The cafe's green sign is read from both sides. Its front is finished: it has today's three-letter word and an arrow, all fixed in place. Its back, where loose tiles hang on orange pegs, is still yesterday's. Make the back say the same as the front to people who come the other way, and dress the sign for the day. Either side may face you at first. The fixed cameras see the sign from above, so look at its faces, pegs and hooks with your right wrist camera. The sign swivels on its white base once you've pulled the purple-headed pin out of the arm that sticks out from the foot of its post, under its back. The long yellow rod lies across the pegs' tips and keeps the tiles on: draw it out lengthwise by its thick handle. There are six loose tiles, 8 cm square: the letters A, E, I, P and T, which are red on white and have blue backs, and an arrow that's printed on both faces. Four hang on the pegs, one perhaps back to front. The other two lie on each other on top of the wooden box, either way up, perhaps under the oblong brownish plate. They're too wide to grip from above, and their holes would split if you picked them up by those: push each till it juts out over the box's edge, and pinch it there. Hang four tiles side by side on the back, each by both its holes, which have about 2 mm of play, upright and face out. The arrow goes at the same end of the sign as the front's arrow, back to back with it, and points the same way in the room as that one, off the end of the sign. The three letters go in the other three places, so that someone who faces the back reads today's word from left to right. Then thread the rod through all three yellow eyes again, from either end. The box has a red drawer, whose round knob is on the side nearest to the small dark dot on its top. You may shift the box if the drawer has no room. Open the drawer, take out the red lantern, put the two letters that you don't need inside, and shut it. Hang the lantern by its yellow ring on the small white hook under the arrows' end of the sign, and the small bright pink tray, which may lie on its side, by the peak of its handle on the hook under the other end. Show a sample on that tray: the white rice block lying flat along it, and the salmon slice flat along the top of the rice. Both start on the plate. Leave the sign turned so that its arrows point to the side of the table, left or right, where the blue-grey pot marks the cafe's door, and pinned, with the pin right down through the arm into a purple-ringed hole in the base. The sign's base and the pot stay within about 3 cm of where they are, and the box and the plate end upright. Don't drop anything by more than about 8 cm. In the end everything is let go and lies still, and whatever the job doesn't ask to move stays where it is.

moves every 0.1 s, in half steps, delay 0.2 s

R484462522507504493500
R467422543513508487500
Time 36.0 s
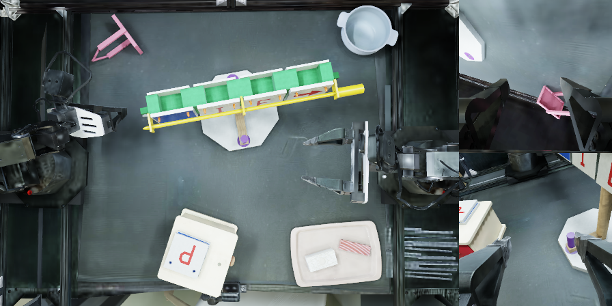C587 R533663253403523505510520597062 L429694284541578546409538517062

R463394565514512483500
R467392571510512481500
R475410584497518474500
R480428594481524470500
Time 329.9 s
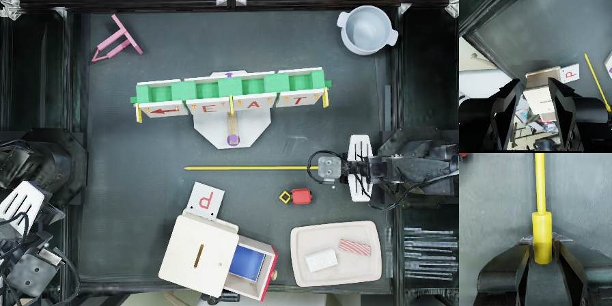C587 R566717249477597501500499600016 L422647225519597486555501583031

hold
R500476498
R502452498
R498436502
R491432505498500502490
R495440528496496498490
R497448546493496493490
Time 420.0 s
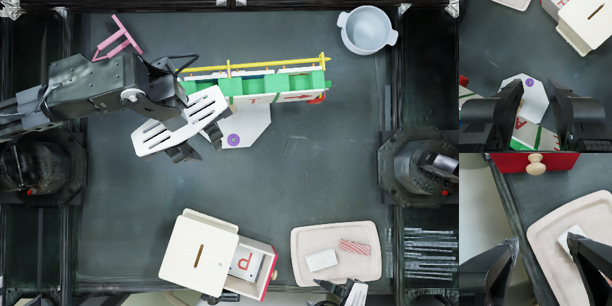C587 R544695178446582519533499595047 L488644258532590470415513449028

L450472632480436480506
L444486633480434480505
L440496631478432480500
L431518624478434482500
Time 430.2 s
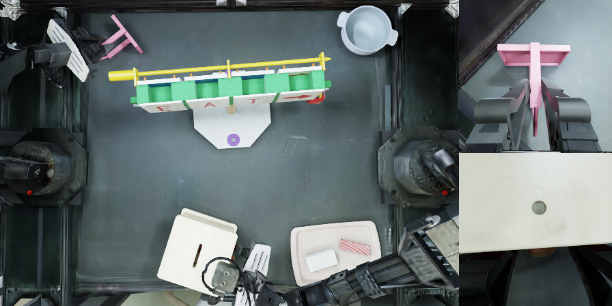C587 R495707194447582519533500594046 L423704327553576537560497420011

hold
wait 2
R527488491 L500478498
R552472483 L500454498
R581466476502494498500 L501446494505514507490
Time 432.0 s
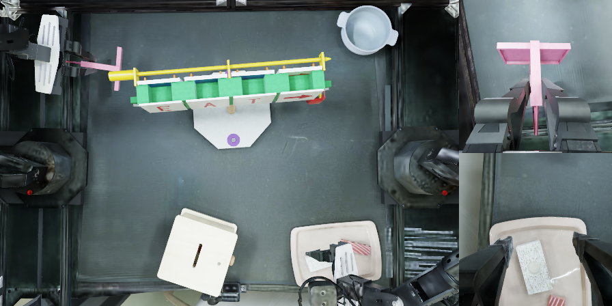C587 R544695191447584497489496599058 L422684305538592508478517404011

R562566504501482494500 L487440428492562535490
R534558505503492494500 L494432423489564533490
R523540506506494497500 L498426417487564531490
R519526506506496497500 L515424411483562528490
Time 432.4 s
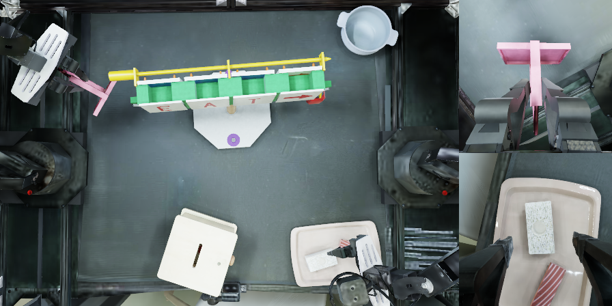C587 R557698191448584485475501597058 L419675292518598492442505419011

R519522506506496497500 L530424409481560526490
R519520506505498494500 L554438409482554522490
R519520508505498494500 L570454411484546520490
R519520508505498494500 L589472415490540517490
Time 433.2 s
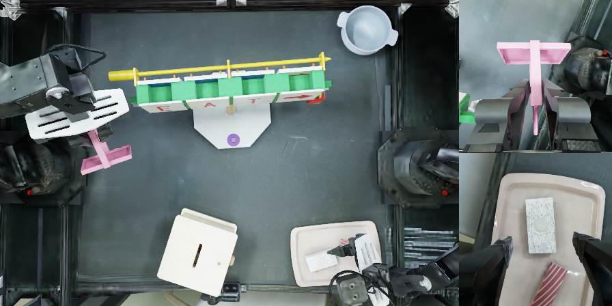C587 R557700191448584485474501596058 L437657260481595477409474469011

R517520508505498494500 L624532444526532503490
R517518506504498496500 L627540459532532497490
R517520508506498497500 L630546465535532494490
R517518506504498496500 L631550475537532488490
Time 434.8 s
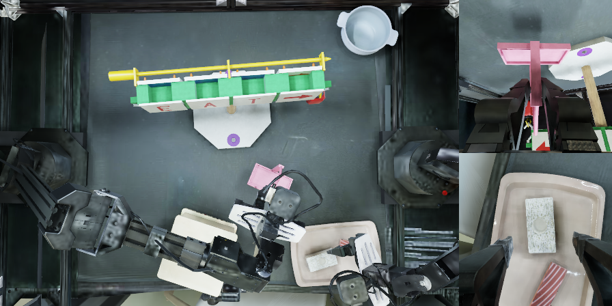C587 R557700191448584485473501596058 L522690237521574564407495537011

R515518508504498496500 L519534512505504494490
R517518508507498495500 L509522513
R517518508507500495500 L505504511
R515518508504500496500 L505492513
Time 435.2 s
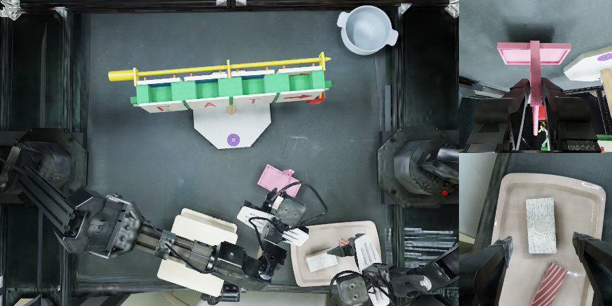C587 R557700191448584484473501596058 L526697236527570566409495542011

R516516504 L505488511
R516518504 L505488511
R517518506504498496500 L505488511
R517518506504498496500 L505488511
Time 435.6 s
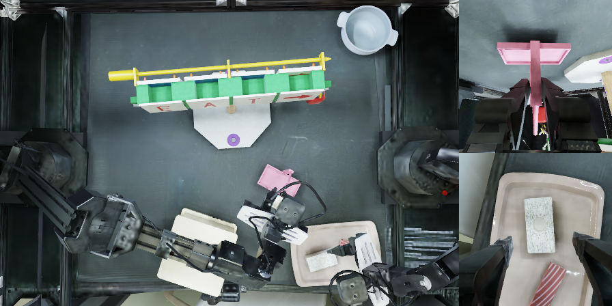C587 R557700191448584485474501596058 L527699236527570566409495542011

R517518506505498494500 L505488511
R517518506505498494500 L505490509
R517518506504498496500 L503492506
R516518506504498496500 L502494502
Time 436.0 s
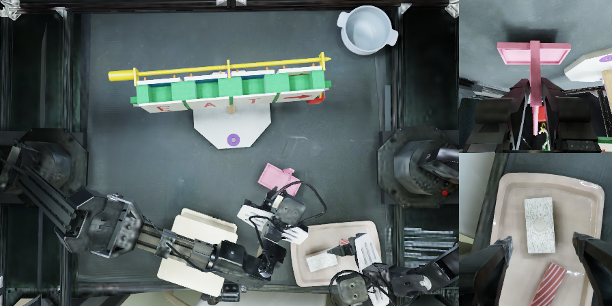C587 R557700191448584485474501596058 L527699237528569567409495542011

R516518506504498496500 L502494500
R517518506504498496500 L502494500
R517518506504498496500 L502494500
R517518506505498494500 L502494500
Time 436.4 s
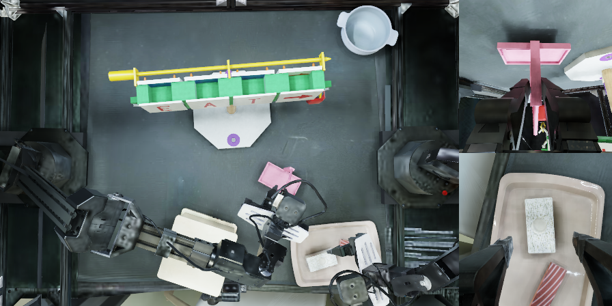C587 R557700191448584485473501596058 L527699238528569567409495542011

R517518506505498494500 L502494500
R517518506504498496500 L502494500
R516518506504498496500 L500494500
R517518506504498496500 L502494500
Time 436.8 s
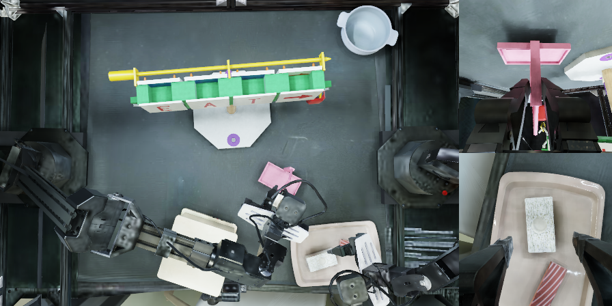C587 R557700191448584485473501596058 L527699238528569567409495542011

R517518506504498496500 L500496500
R517518506504498496500 L502494500
R517518506507498495500 L502494500
R517518506507498495500 L502494500
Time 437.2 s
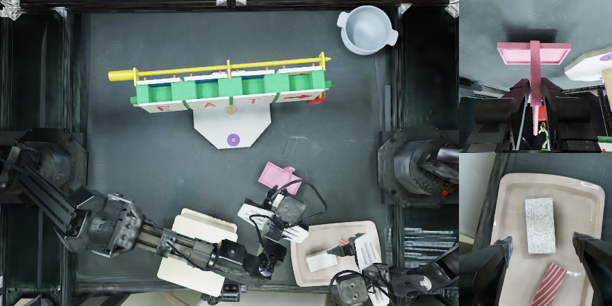C587 R557700191448584485473501596058 L527699238528569567409495542011

R517518506504498496500 L502494500
R516516504 L500494500
R516518504504498496500 L502494500
R518518504504498496500 L502494500
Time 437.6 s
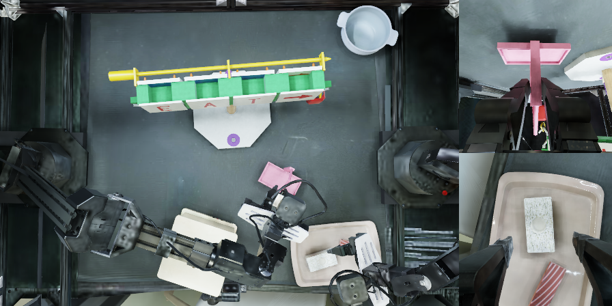C587 R557700191448584485473501596058 L527699238528569567409495542011

R518518504504498496500 L500494500
R521530510505482494500 L500506500500498498490
R527544515507466493500 L500518500500496496490
R526550521507464495500 L500526498502494496490
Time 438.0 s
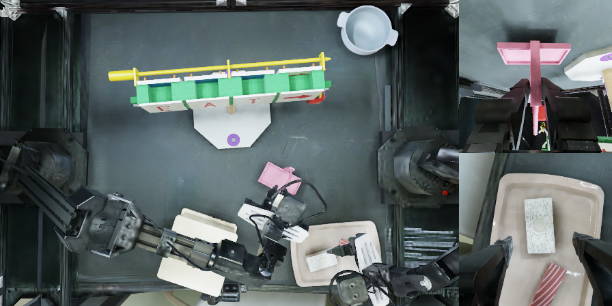C587 R558700191448584484472501596058 L527699238528569567409496542011

R526552523505466494500 L498530498
R524540517505478494500 L498520498
R521538514505488494500 L500512498
R519542512505494494500 L498514498
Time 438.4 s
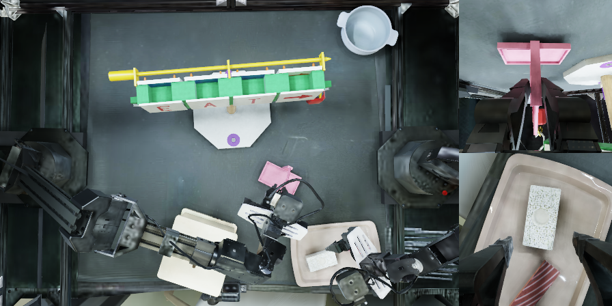C587 R559705192453585476454500589058 L527702238527568569408497539011

R519544512507496495500 L498514498
R517536512507496495500 L498510498
R517532512507498495500 L498508498
R517534514507500495500 L498506498
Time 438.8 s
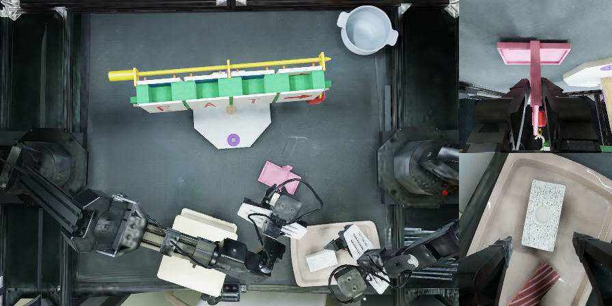C587 R559708192454585473450500586058 L527704238527567569408497539011

R519536514507500495500 L498506498
R519536514507498495500
R519536514507498495500
R519532514507498495500
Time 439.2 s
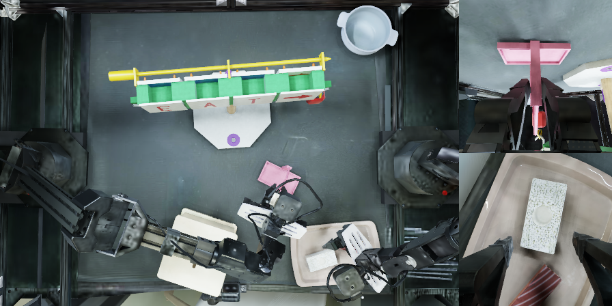C587 R559710192454585473450500587058 L527704238527567569408497539011

R519526514507498495500
R518522516505500494500
R518520516505500494500
R518520516507500495500
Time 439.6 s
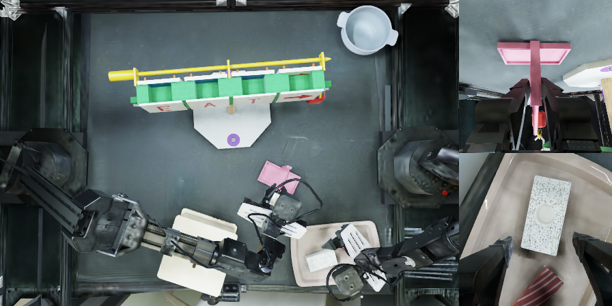C587 R559712192454585473449500586058 L527704238527567569408497539011

R517518514507500495500
R517518514505500494500
R517518512504500496500
R515518514504502496500
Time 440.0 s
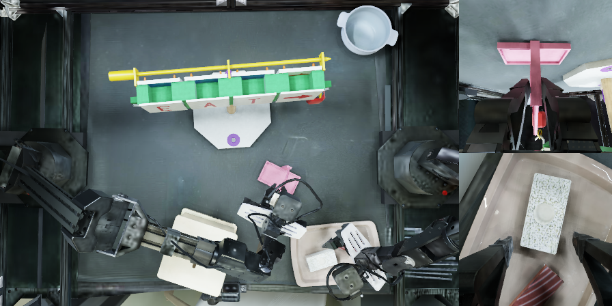C587 R560713192454585473449500586058 L527704238527567569408497539011

R517518514505500494500
R516520516507500495500
R516520516507500495500
R517518514507500495500
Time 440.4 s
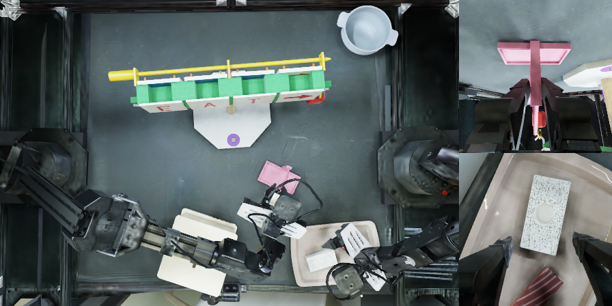C587 R559713192454585473449500586058 L527704238527567569408497539011

R517518514505500494500
R517518512505502494500
R517518514504502496500
R517518512504500496500
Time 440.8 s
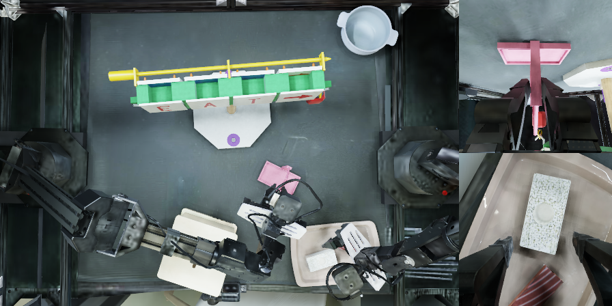C587 R560713192455585473449500586058 L527704238527567569408497539011

R517518514507500495500
R519520514507500495500
R517518512505500494500
R517518512505500494500
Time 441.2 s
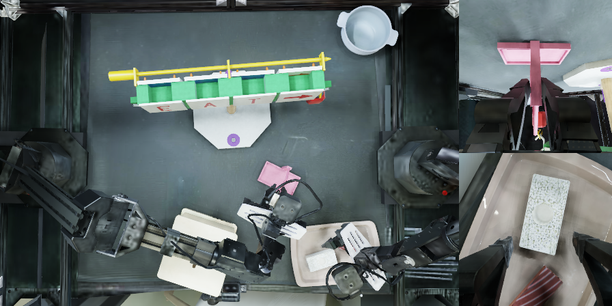C587 R560713192454585473449500586058 L527704238527567569408497539011

R517518514505500494500
R517518512504500496500
R517518512506500497500
R517518514507500495500
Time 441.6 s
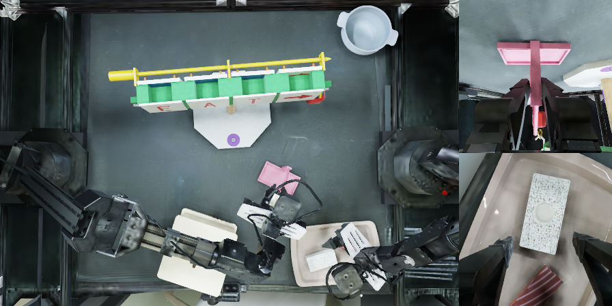C587 R560713192454585473449500586058 L527704238527567569408497539011

R517518514507500495500
R517518512505500494500
R517516510
R517516510504500496500
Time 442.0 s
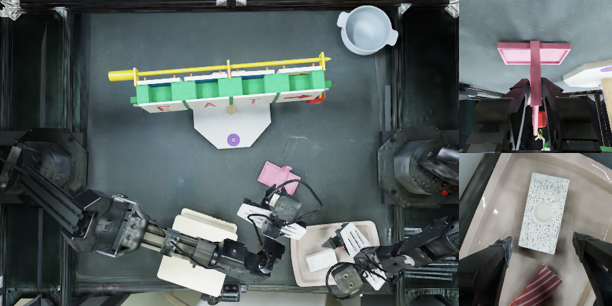C587 R560713192454585473449500586058 L527704238527567569408497539011

R515518510504510496500 L500500500500500500524
R515518508504518496500 L500500500500500500524
R518518504507522495500 L502498500500500500519
R516514498506524497500 L502496504
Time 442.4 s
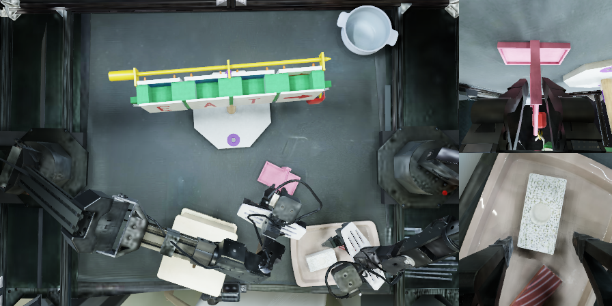C587 R559713193454585475453500588058 L527705238527567569408497539023

R516514498504526496500 L502498504
R516514498504526496500 L504496502
R516512500504516496500 L497480488
R514512501504506496500 L489466473
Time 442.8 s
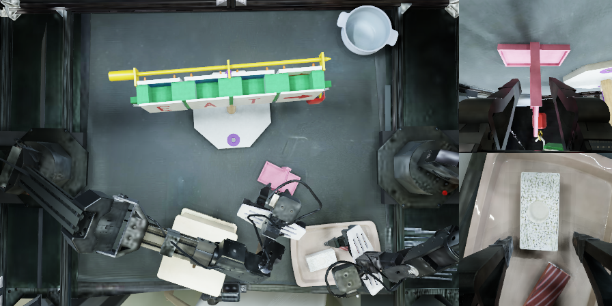C587 R560714192451585483467500594058 L527705238527568569408497539034

R514512503 L488450461
R514512503 L489438455498502498500
R514512503 L491438469493518505500
R514512503 L492442481491534513500
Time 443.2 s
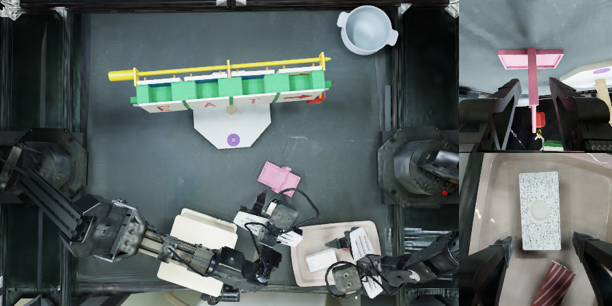C587 R560714192450586486472500596058 L524704233525568569408494539034

R514512503 L490450497484548514500
R512510503 L487462507482554516500
R508508505 L488468515479556510500
R504506504 L488472523477556506500
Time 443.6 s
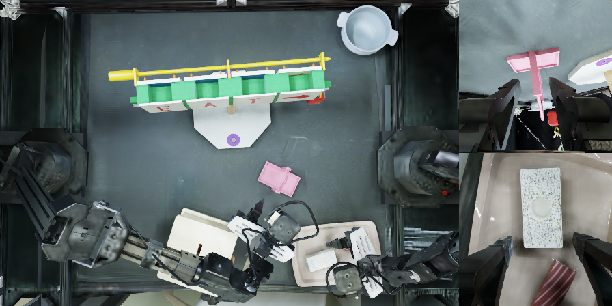C587 R561714192451586486471499596058 L521699227532575558421487560034

R503504506 L487474525478556496500
R504504504 L485474525481556490500
R504504504 L482474522488558485500
R504504504 L479478526492562481500
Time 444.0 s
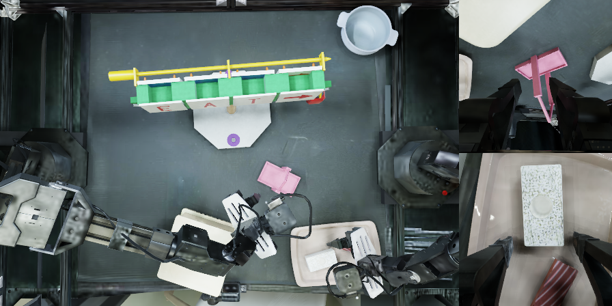C587 R561715192451586487471499596058 L517698229545583534449492586034

R501504506 L471478525496562477500
R502502504 L465476527499560474500
R502502504 L457474526499554468500
R502502504 L451472525498548464500
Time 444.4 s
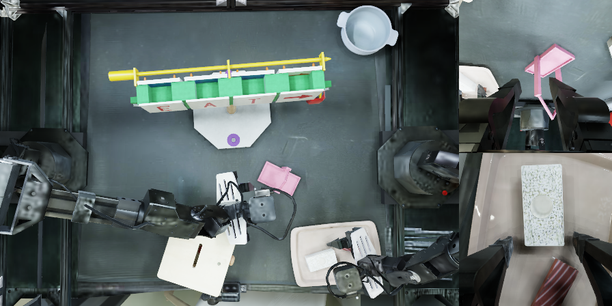C587 R562715192451586487471499596058 L513697232559580512482498598034

R502502504 L443466522492538457500
R502502504 L437464524489530455500
R502502504 L427460525487524452500
R502502504 L421460526487518452500
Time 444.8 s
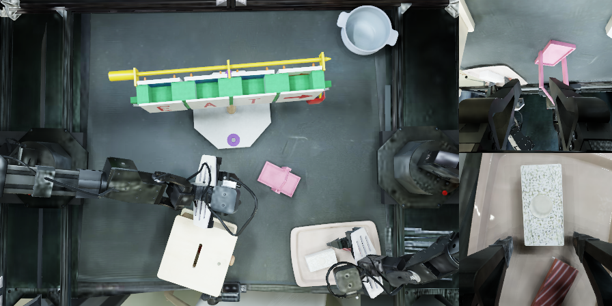C587 R562715192451586487472499596058 L503694235576564488516499599034

L448470519491508469500
L478482514493500485500
L495494506
L499496506
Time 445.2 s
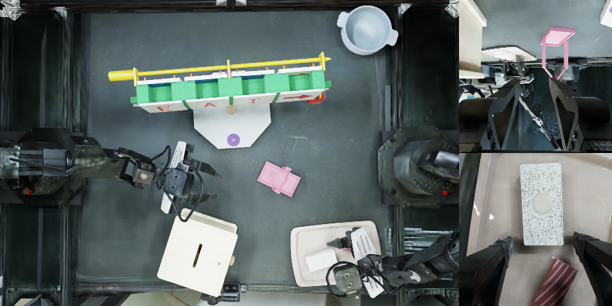C587 R562715192451586487472499596058 L492688239586545476526501597034

L501498506
L503496508
L503496508
L503496508
L503496506
L503496506
L501498506
L503496508
L503496508
L503496508
L503496506
L503496506
L501498506
L501498506
L501498506
L501498506
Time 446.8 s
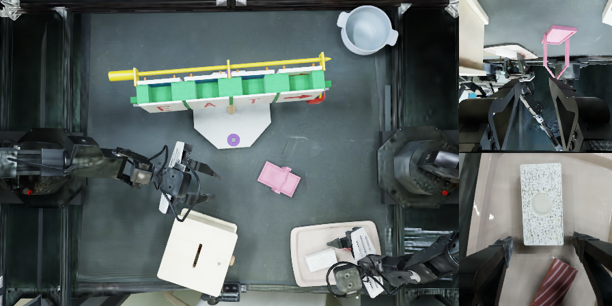C587 R562715192451586487471499596058 L491688238587544476526501596034

L501498506
L501498506
L501498506
L501498506
L501498506
R496496500 L501498506
R492492499498500502500 L501498506
R488490495496502504491 L501498506
R484486494496502504491 L501498506
R486488495496502504495 L501498506
R489488493 L501498506
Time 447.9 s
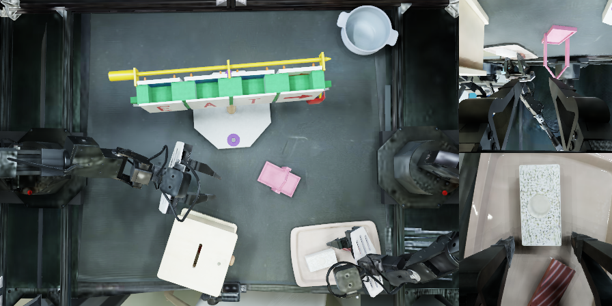C587 R561715193451586487470498595053 L491688238587544476526501596034

R493490491 L501498506
R493492493 L501498506
R493492491 L501498506
R493492493 L501498506
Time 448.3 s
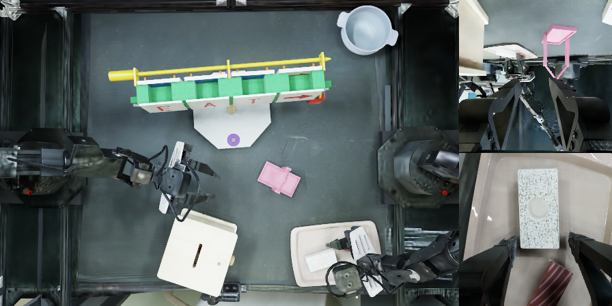C587 R561714193450586487470498595050 L492688238587544476526501596034

R493492493 L501498506
R493492493 L501500506
R495492491 L502498504
R495492491
R495492491
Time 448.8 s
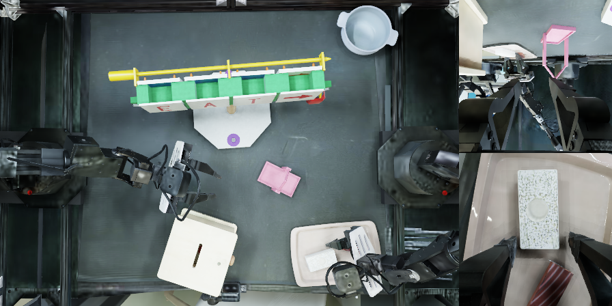C587 R560714193450586487470498595050 L492688239587544476526501597034

R495492493
R495492493
R495494493
R495494493
R494496495
R494496495
R497494494
R497494494
R497496494
R497496492
R497496492
R497496494
R497496494
R497496492
R497496494498500500460
R497496492498500500460
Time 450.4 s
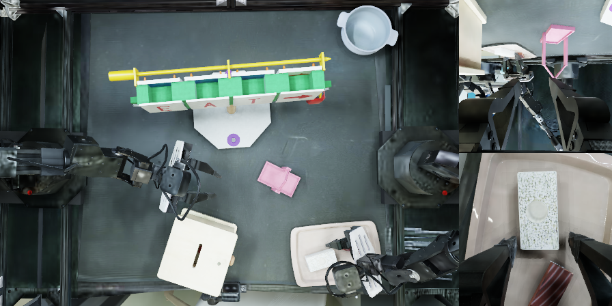C587 R560714193450585486471498596050 L492688239587543476526501597034

R497494494498500500464
R497496494498500502465
R497496494498500502465
R496496496498500502465
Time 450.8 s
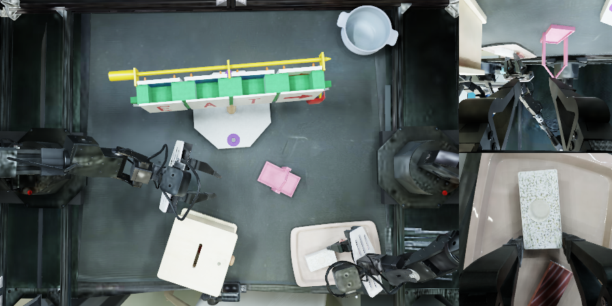C587 R560714193450586486471499596035 L492688239587543476526501597034

R496496496
R497496494
R499496494
R498498496
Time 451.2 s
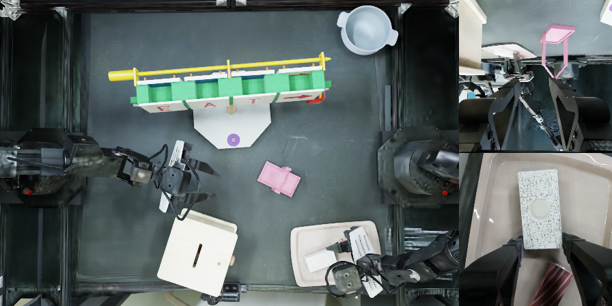C587 R560714192450585486471499596035 L492688239587543476526501597034

R496496496
R496496496
R498496496
R498496496
R498496496
R499496494
R496496496
R496496496
R498498496
R498498496
R498496496
R498496496
R498498498
hold
R496498496
R498498496
R498496496
R498498496
R498498496
R498498496
R498498496
R498474496
R498454496
R487444511498512500490
R479448528496522500490
R465462569496544500490
R453474600498560500490
